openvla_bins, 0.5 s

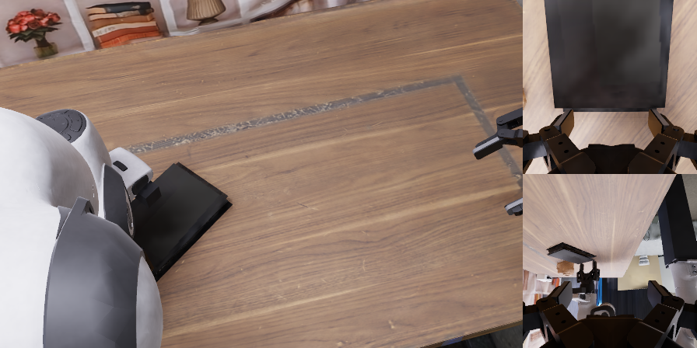R 307 8 823, -83 48 30, 26 79 -55, 85. L -219 131 962, 3 55 83, 78 51 -36, 85. Camera 888, 0 -58 -81

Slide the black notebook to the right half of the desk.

128 128 128 129 128 129 255 150 97 150 129 148 158 254
